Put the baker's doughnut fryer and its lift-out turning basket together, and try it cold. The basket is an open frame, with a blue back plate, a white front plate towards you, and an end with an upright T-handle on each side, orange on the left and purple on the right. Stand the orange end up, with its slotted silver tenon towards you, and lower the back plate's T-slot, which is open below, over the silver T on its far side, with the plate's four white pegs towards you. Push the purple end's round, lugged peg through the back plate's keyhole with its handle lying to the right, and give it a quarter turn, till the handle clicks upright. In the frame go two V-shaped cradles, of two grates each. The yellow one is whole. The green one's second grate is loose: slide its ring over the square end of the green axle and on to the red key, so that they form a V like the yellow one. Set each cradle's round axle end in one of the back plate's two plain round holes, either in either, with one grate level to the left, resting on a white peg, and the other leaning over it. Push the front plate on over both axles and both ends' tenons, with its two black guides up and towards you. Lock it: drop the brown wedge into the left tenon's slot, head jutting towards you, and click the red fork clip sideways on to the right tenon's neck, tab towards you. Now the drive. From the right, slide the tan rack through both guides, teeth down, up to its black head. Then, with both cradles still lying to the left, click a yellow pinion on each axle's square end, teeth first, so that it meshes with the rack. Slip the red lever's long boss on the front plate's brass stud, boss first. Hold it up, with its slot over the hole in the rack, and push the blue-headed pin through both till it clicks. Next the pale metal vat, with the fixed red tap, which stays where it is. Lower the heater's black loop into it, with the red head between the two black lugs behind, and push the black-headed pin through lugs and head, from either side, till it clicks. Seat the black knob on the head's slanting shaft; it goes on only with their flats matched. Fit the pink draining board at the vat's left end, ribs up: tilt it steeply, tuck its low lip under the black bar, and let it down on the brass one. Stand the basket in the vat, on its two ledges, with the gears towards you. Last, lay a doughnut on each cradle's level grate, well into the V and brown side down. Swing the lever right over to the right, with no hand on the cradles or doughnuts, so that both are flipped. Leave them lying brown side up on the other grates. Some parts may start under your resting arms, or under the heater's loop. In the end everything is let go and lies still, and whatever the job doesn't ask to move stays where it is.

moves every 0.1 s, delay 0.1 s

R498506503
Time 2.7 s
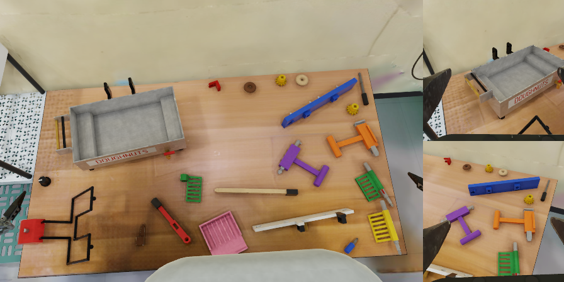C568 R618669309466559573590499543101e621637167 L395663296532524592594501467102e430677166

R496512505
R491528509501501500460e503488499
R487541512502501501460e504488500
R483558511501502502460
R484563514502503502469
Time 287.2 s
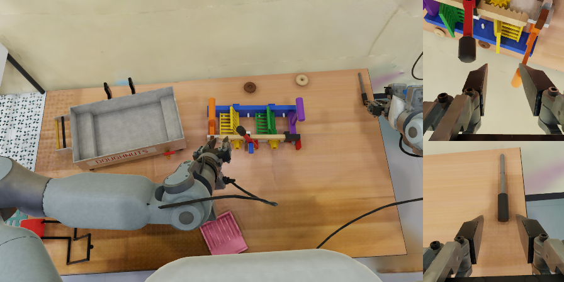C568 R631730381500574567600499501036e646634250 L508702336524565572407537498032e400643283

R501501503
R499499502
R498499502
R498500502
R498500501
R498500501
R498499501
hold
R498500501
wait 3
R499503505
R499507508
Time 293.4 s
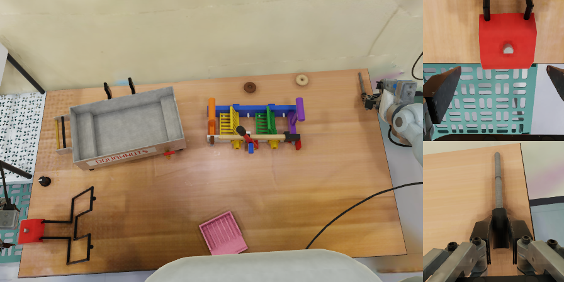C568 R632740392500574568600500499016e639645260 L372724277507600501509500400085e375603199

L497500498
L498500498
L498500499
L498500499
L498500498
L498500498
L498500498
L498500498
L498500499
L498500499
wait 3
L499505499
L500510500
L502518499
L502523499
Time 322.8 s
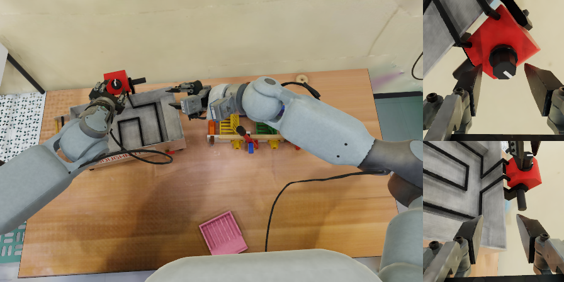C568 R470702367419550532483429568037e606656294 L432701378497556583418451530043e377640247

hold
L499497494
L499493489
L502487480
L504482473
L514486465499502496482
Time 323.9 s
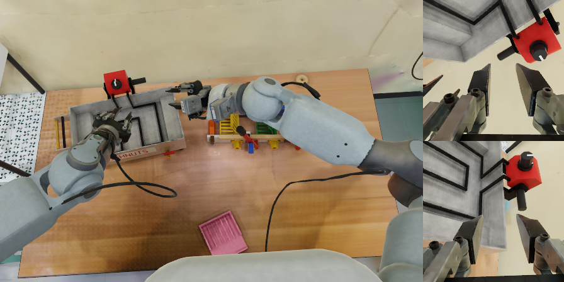C568 R470702367419550532483429568037e606656294 L445696350509563577409474532026e372632234

L549506454486491476500
L547508454483489477500
L549508457482489479500
L548510458480488480500
L549511458477488484500
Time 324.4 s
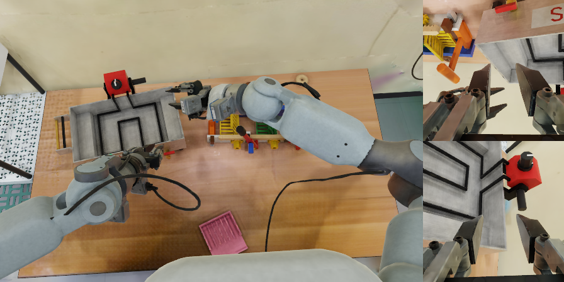C568 R470702367419550532483429568037e606656294 L469701327524576560403522511026e374636237

L548513458475489488500
L550512460474491493500e534545548
L548514461473492498500e543543555
L549516462474493502500
L546520462474494506500
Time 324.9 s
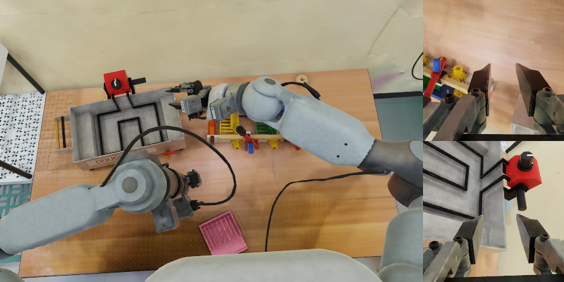C568 R470702367419550532483429568037e606656294 L494710305527593523408533477026e389653260

L545524461475495508500
L540526466477495511500e556476566
L533527471481495510500e551488546
L528528477485495509500
L518522483490496506500
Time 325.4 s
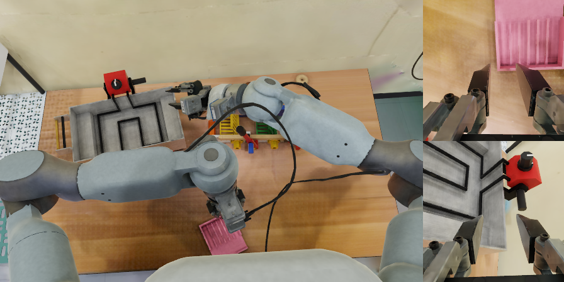C568 R470702367419550532483429568037e606656294 L516721286515598484409507459026e414653289

L511515489494497503500e516495511
L504507495497499501500e505490508
L500502502
hold
hold
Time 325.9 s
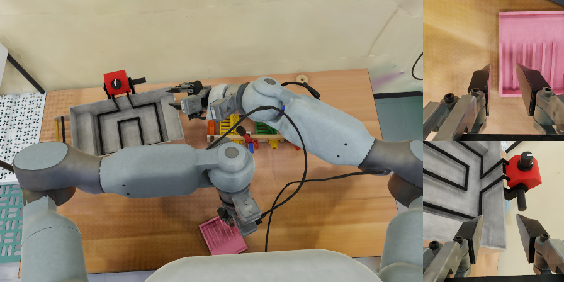C568 R470702367419550532483429568037e606656294 L520726282511597477410500456026e421653293

hold
L502505499
L502510498
L502518495e503493505
L502523493e505490507
L500521495
L500517496
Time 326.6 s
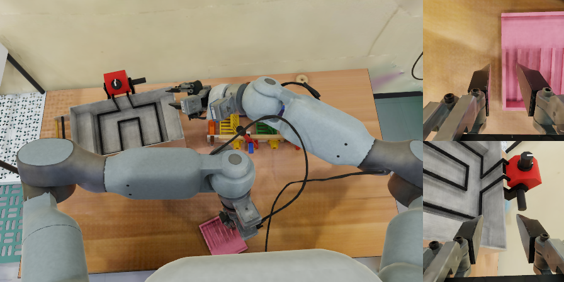C568 R470702367419550532483429568037e606656294 L521734280512597477410501457026e423651295

L501514496e505493505
L501512496e505489507
L499508500
L500505500
L501502499500499500474
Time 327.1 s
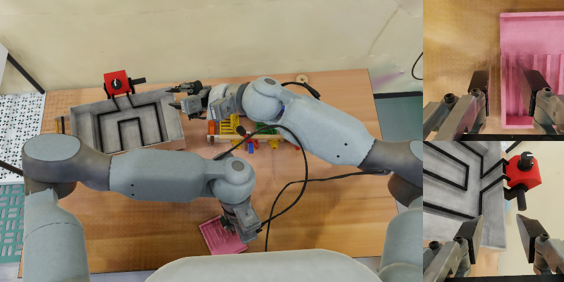C568 R470702367419550532483429568037e606656294 L522739279511597477410500457026e424649296

L501501499500499500474e504489506
L500500499500500500485e503489506
hold
hold
hold
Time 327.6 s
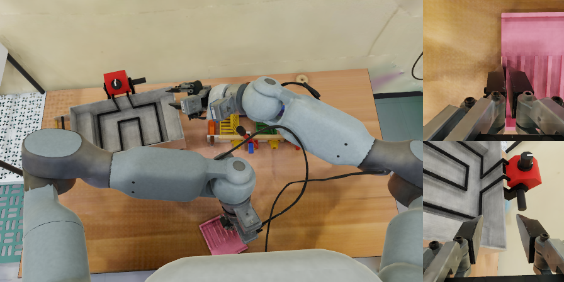C568 R470702367419550532483429568037e606656294 L522740279512597477410500456004e425646298

L500493499
L500487499
L496475503
L491466506e489473505
L476462515e473463499
L461463523
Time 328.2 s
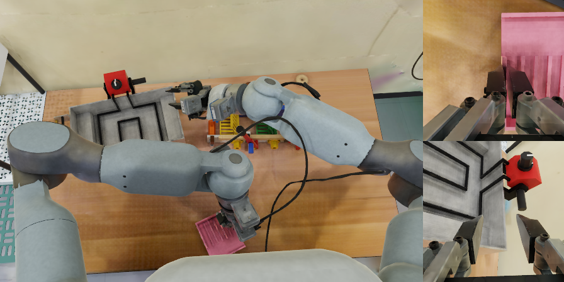C568 R470702367419550532483429568037e606656294 L518729280511596476410500456004e420639297

L450467527
L449469527
L446473528e456465472
L446475529e460466470
L443478531
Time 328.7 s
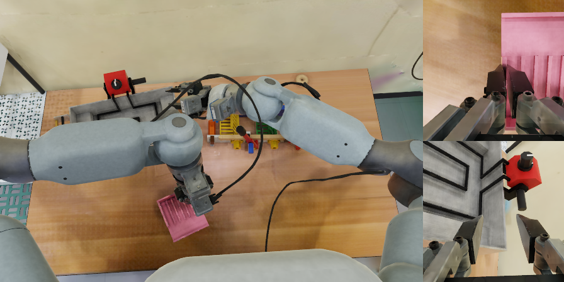C568 R470702367419550532483429568037e606656294 L491714292511597476410500457004e398623286

L442481531
L443483532502493503497
L443483532503488506496e479480472
L443483532505484508496e484479475
L440485533506480511496
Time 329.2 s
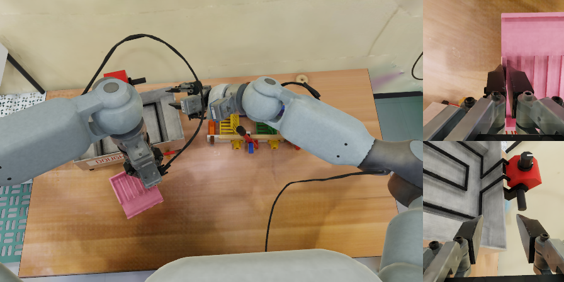C568 R470702367419550532483429568037e606656294 L461705306508598480415496447004e385613270

L440487532506476513496
L441488532507474514496
L441489531508473515496
L441490531508472515496
L440491531508471516496
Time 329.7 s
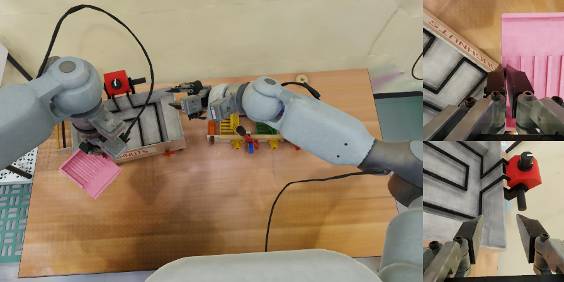C568 R470702367419550532483429568037e606656294 L430699321488599491449486415004e381607263

L440492532508471516496e510476509
L440494533507473515497
L437494534507473515496
L438498534506475514496
L440501535506477513496
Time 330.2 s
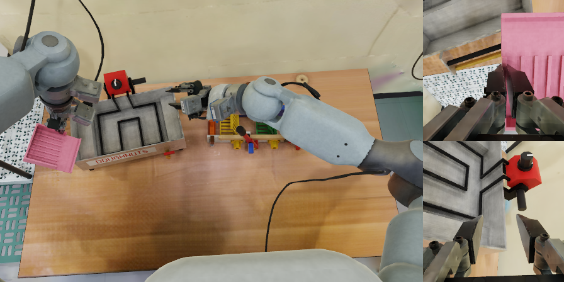C568 R470702367419550532483429568037e606656294 L399696337465593492499491400004e385599268

L447507532504482510496e519497524
L455510529503487507496e519499524
L468509521502492505496
L481510513501496502496
L493507506
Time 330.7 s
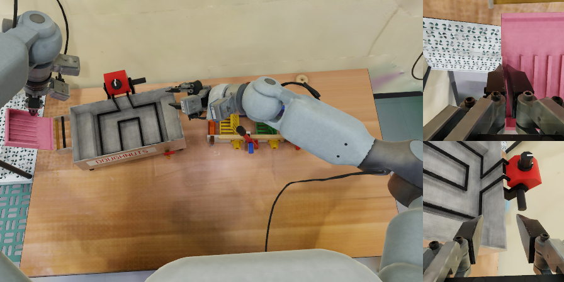C568 R470702367419550532483429568037e606656294 L378699351455588488523498403004e393599278

L498502502e505495503
Le504493502
L499498501
hold
hold
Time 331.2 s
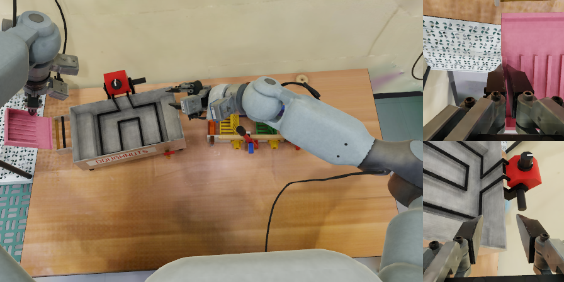C568 R470702367419550532483429568037e606656294 L377700351455588487524498403004e394598280

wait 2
L501501500501499500496
L502502500
L503502500e507488504
L504504500e510486505
L501501501
L501502499
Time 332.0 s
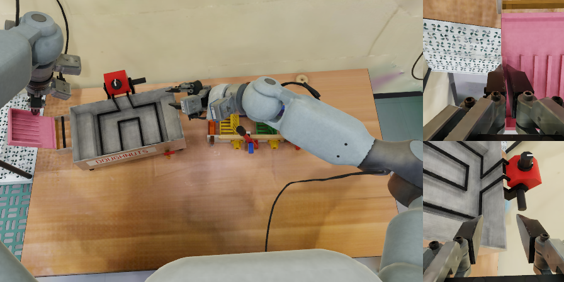C568 R470702367419550532483429568037e606656294 L378701352455589488525499403004e397595281

L502503500
L503505500e508491505
L503504500e510489505
L499500500
L500501500
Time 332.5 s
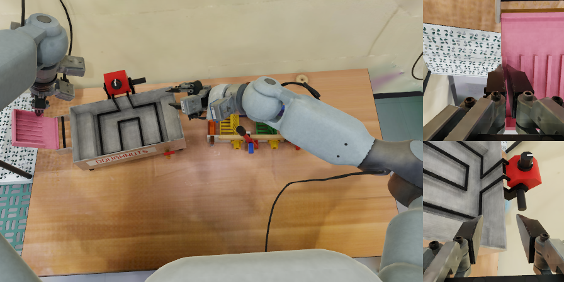C568 R470702367419550532483429568037e606656294 L380703352455588488525499403004e400593283

hold
Le504495501
Le503495501
hold
hold
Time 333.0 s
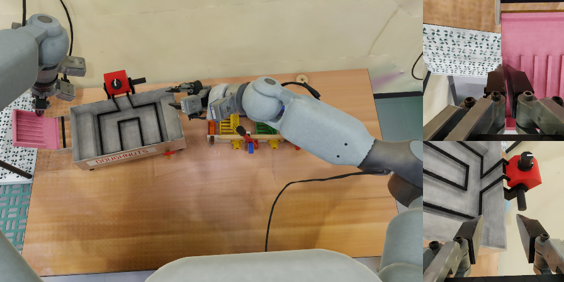C568 R470702367419550532483429568037e606656294 L380703352455588488525499403004e401592284

hold
L502502500
L504505501
L508508502
L510510502e510498507
L511510502501500499496e510497507
L507509502501500499496
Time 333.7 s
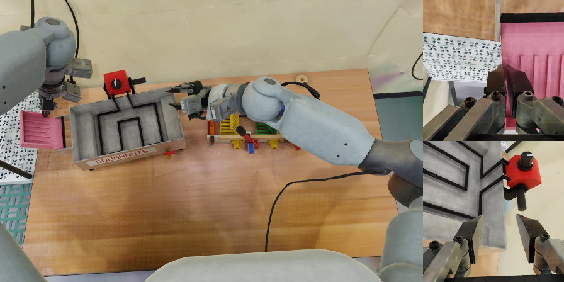C568 R470702367419550532483429568037e606656294 L383706353456589488525499403004e402592285

L503506501502500492496
L502505500503501485496
L496503499505499479496
L498503499506499476496
L497503499506499475496
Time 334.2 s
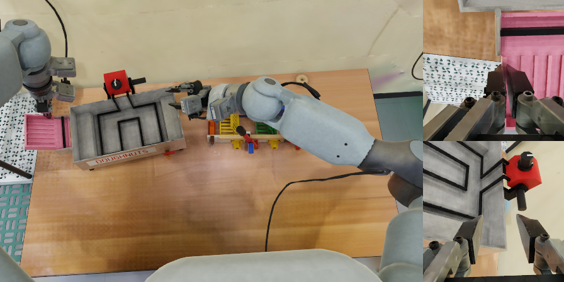C568 R470702367419550532483429568037e606656294 L384709353478597494524500403004e395594279

L497504500505499475496
L496505500505499476496
L494506499505498478497
L495504499503498484496
L496503500502499490496
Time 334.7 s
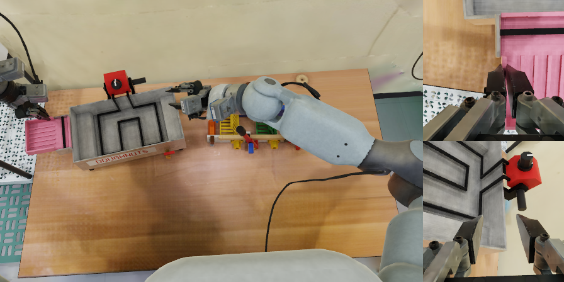C568 R470702367419550532483429568037e606656294 L384711353520598505524500403004e384603268

L499501501501500496496
L498500500
hold
hold
L500500500500500499522
L500500500500499499522
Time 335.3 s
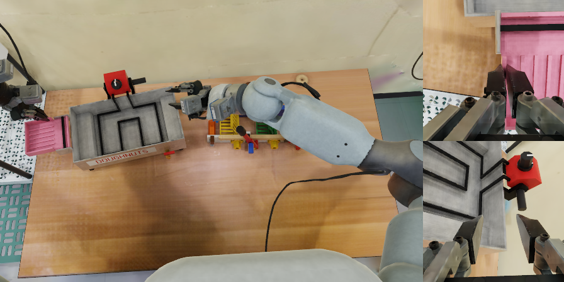C568 R470702367419550532483429568037e606656294 L383712353525597506524500403005e383605267

L500500500500499500518
L500501499500500500505
hold
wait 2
R506497498499501502500 L499494499
R511494497498502503500 L497487499
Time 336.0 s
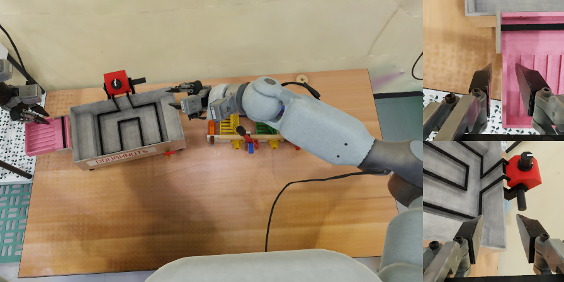C568 R470701367419550532483429569037e607656292 L383711353526596506525499403025e383605266

R528490493495506506500 L494475499
R539486489493510509500 L492468499
R551488485488515514500 L511465498506501494516
R552489480485517518500 L530466497512501489516
R552494481484519519500 L551472493518501484512
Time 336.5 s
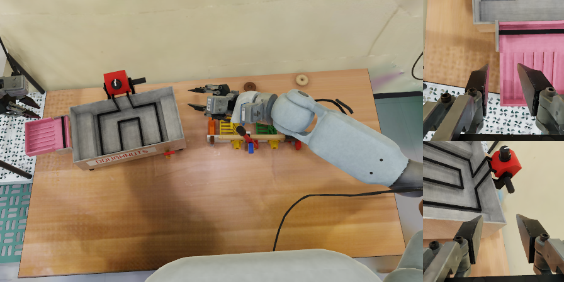C568 R488696364418540540509440580037e621656279 L384698352530595511524504403033e380603258

R547495482484519520500e530502446 L567475492523501480500
R543496483484519520500e524500450 L574482488524498480500
R542497484483519519500 L576486488523495482500
R541497485483519519500 L579489488522493485500
R540499486484519519500 L578491487520491487500
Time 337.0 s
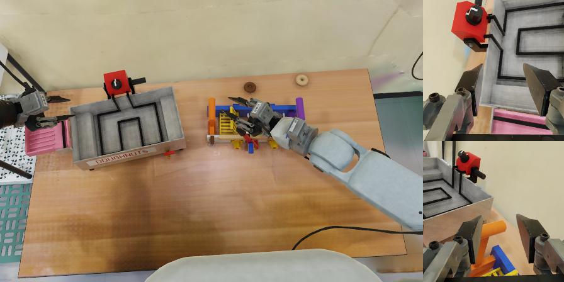C568 R513693358424527559554478581037e636655255 L413688351552568552538536415041e371612226

R539500486484519520500 L579498484518490490500
R539501486484519519500 L578502484516489492500
R541502486484519519500 L579505483513488489500
R541502486484519519500 L578508484511487487500
R543504487483519519500 L576513485507484483500
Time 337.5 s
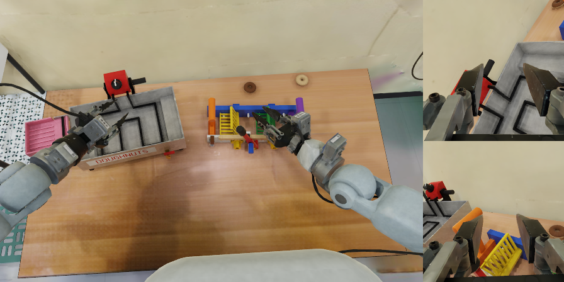C568 R535694353440524576580526555037e645644240 L447684350543536583564552444041e372619221

R545504487484519519500 L576517486505481478500e520532601
R550508489484518519500 L574522488501478473500e535564602
R554512490484518519500 L575525490498475467500e552588597
R550516496488515514500 L577531492494476468500e569600582
R542520501490511510500 L570536497491478473500e577599552
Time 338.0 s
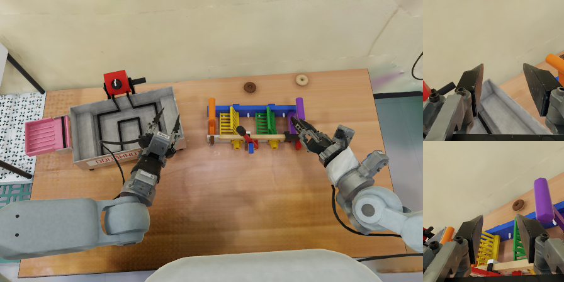C568 R561698349459531586575565513037e649626234 L479690349521517596594525476041e384634263

R529518505494507506500 L554534506492483482500
R517513507498503502500 L539534512492486490500
R506508503 L522526512495490496500e537546494
R503503501 L513517509498494499500e520538482
L501513504498496500500
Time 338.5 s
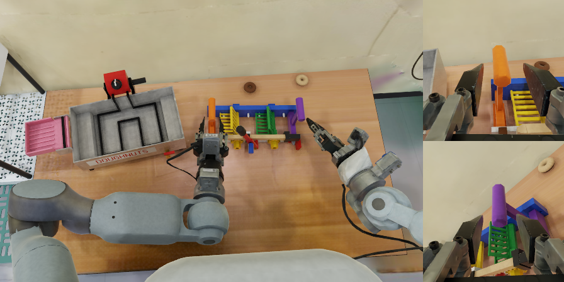C568 R571704351464534587570571501037e649624234 L502704352501524597600500499041e412667277

L501504502
hold
hold
hold
R498501505 L500502504
R496503509 L500503509
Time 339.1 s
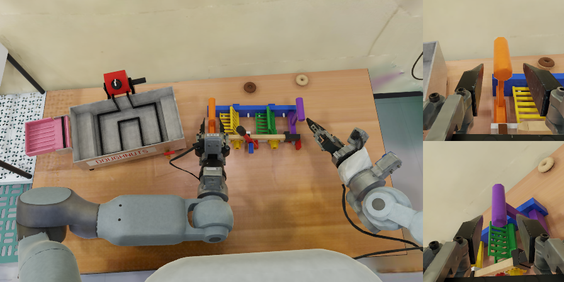C568 R571705351464535586570571501037e649625234 L502706353499525597600500501041e414671275

R495505517 L500505517e500511489
R494507522 L500505523e502514486
R495506521 L498508521
R496504518 L498506518
R497503514 L500504514
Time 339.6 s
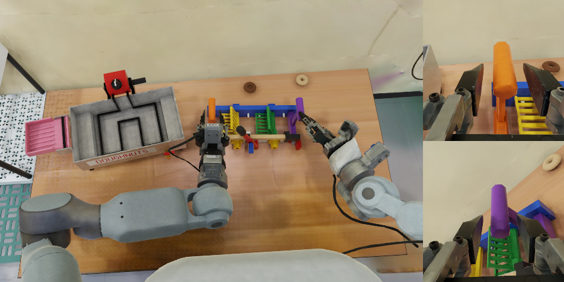C568 R567708358463535586570571501037e647636235 L502709362499525597600500501041e415675272

R498502512 L499502513e503509491
R499502508 L500501509e502512488
R500501505 L499504503
R500500502499500500462 L501501501499500500460
R500500501499500500462 L501500501499500500460
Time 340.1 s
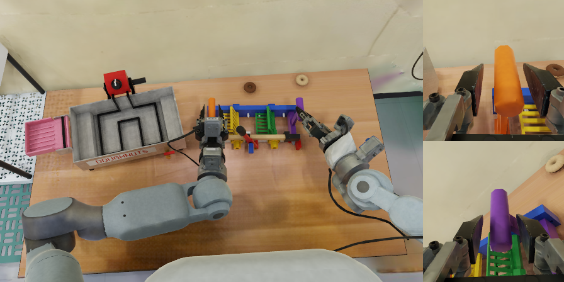C568 R566709362464535586570571501031e646641236 L501710366499525597600500501035e416677269

R500499501500500500475 L501499500500500500471e500505494
R500499501500500500480 L501499500500500500480e500505494
R500499501500500500480 L500499500500500499480
R500499501500500500480 L501499500500500499480
hold
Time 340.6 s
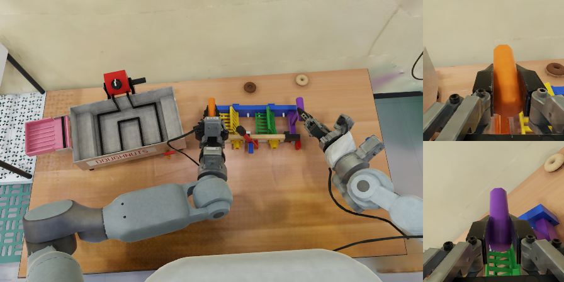C568 R566710362464535586570571500021e646640236 L501710366499526597600500501020e416678268

hold
R500493500 L501493500
R500487500 L500487500
R499470500 L500470500
R497453502 L499453502e498503494
R492444504 L495443503e497505490
R486445503 L488446500
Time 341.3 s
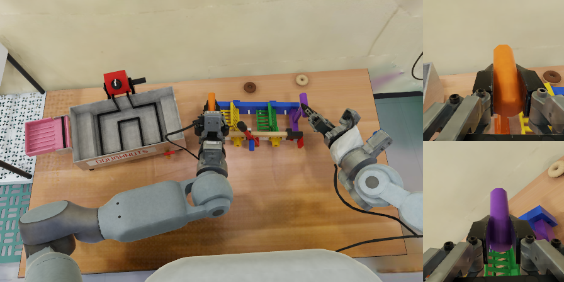C568 R566699362464537586570571498020e648634236 L501700366499527596600501501020e415678267

R476450502502498500490 L478451498501498499490
R469452503502497500490 L472452498502497499490e486499488
R460460503503497501490 L462460497502497499490e481501476
R452468503503496501490 L453470495502496499490
R447480502502496501490 L448481494502496499490
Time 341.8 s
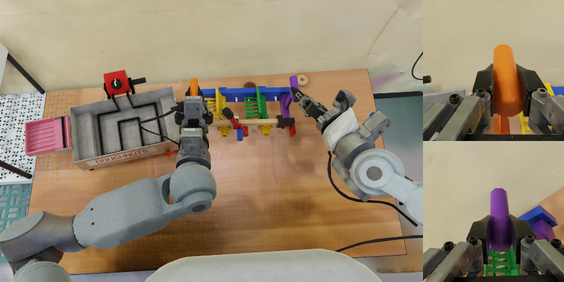C568 R552681362462537584571571501020e647634239 L487681364496528596600500504020e407677259

R447485504502496501490 L449487494502497499490e468490466
R446491503501496501490 L448492494501496500490e471490461
R447492502502496501490 L448494493501496500490
R447493502502496501490e468544529 L449493493501496499490
R446494503501496501490e464541530 L449493493501496500490
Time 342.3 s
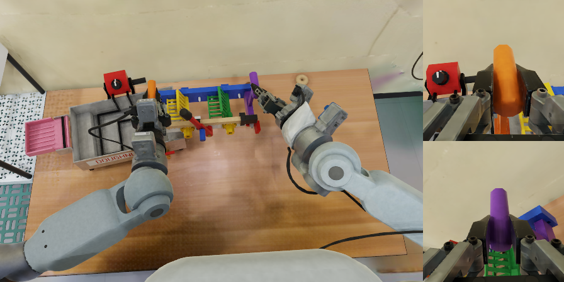C568 R526677362456537582570571506020e635657252 L460679360489527596599500511020e391669243

R447494503501497501490 L449493494502497500490e474472465
R448494503501497501490 L450494494502497500490e476470465
R447495502501496501490 L449495493501496500490
R447494503501496501490 L449494494501496500490
R447494503501496501490 L449493495501496500490
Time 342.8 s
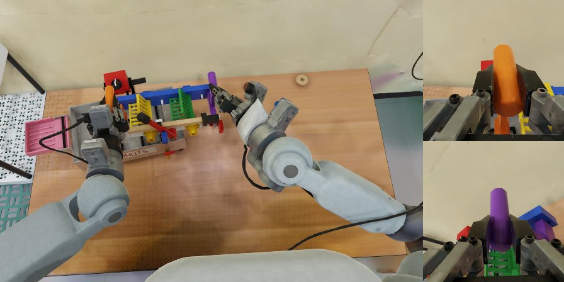C568 R499677362451537579570571510020e616674267 L434679356483527595599500517020e378650227

R447495503501496501490 L449494495501496500490
R447496503501496501490e455517521 L449495495501497501490
R448496503501497500490e454515518 L450495495501497501490
R460505502501498501490 L462504497501497501490e496468492
R473513502 L474513499
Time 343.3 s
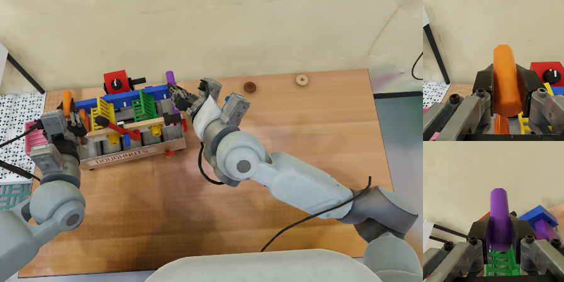C568 R473677362446537576569571515020e595681277 L409679352478527594597500523020e371625218

R488517502 L488517499
R494514500 L493514500
R499506501 L499507501
hold
R500495502 L500496502
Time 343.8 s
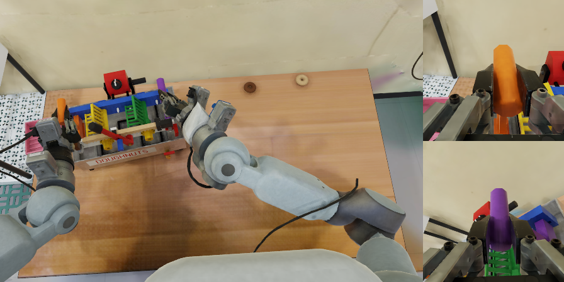C568 R468685362446537575569571515020e591684276 L404686351477528593597500524020e371625217

R500494502 L500495502
R500494501 L500495502
R500494501 L500496502
R500494501 L500496502
R500494501 L500496502
R500494501 L500496502
R500495501 L500496502
R500496501 L500496501
R500497501 L500497501
R500498501
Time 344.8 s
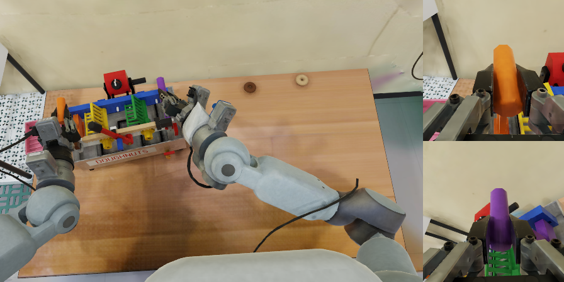C568 R468684363446536576568571515020e591684276 L404685351477527593597500524020e371625217

hold
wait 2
R500504500 L500504500
R501509500 L501510500
R501517499 L501517500
R501522498500500499490 L501521499
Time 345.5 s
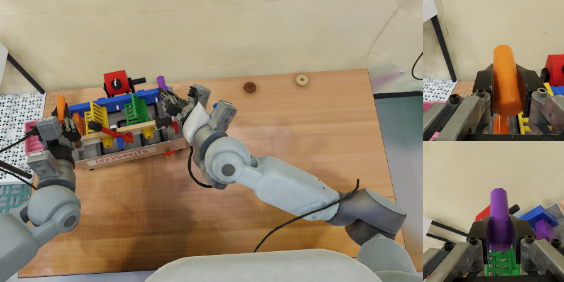C568 R468685363445535576568572516020e592684276 L404686352477525594597500524020e371627218

R500520498 L501519498500500500490
R500517499 L500516498
R500513499 L500514498
R500512499 L500512499
R500510499 L500510498
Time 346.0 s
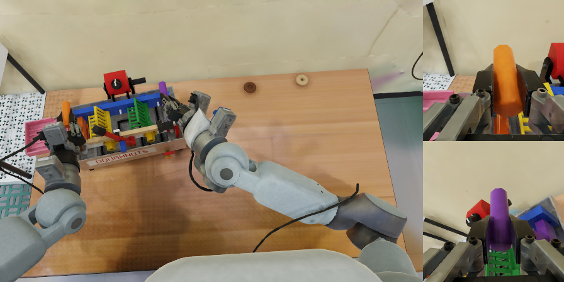C568 R469691363445534576568571516020e592685274 L404693352477525594597500524020e372633218

R500509498 L500508498
R500507498 L501506498
R500505499 L501504498
R500504499 L501504498
R500504499 L500503499
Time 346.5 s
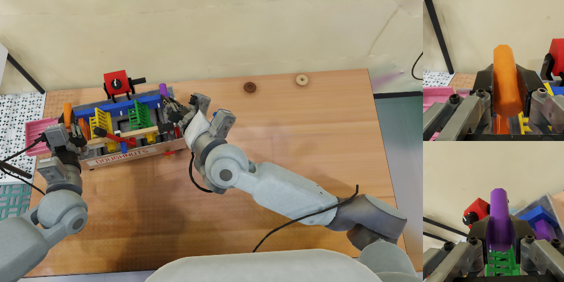C568 R469693363446535576568571516020e592685273 L404694352477525594597500524020e372634218

R500504499 L500503499
R500504499 L501503498
R500503499 L501503498
R500502499 L500503499
L500503499
L500503498
L501503498
L500503498
L500503499
R500501500500500500522 L501503499499500500522
R500500500500500500522 L500503498499500500522
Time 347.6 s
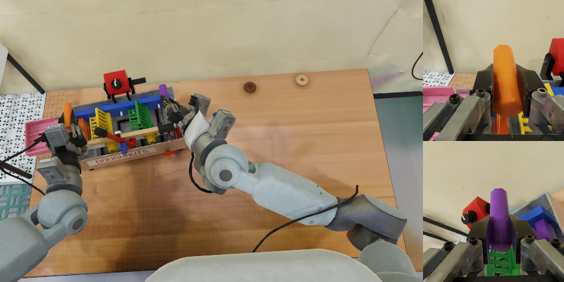C568 R469693363446535576568571516021e592685273 L404694352477525594597500524021e372634217

R501500500500500500519 L500503498500500500519
R501502500500501500506 L501505497499500500506
R501503500 L501508497
R500504499 L501508497
R500505499 L501508496
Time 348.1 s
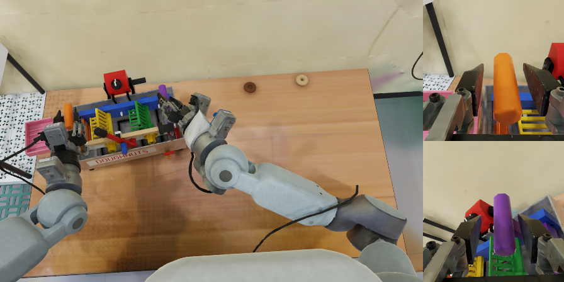C568 R469692363446533577568572517040e592685273 L404693352477524594597500524041e372634218

R500505499 L501507497
R500505499 L500507497
R500505499 L500507497
R500505499 L501507497
R500504499 L501507497
R500502499 L500507497
L500507497
L501507497
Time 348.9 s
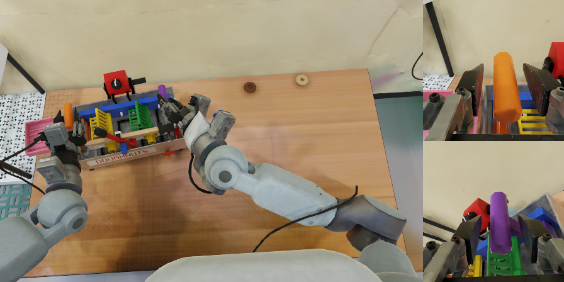C568 R469693363446534577568572516040e593686272 L404693352477524594597500524041e372634217

L501507497
R503498495 L502506491
R507496490 L503504486
R514492481 L506502476
R519489476 L508501469
R532496482501498497524 L509489481497501500500
R544504491503496495524 L507476495497501499500
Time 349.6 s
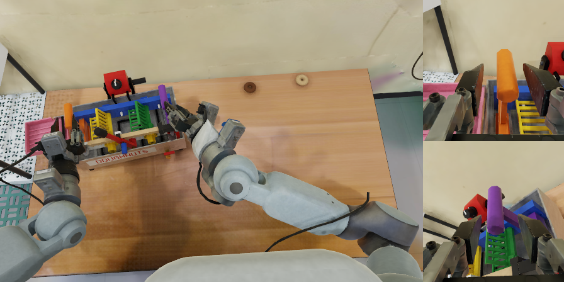C568 R475691355446535576569571516044e600684268 L406690345476524594597500525041e371627217

R555515504505495490517 L503470522
R558522510506494487505e547472478 L502475542
R559526518507493484500e541470482 L497491545
R558530523507492482500 L494505540
R557531527508491481500 L494517524e510542504
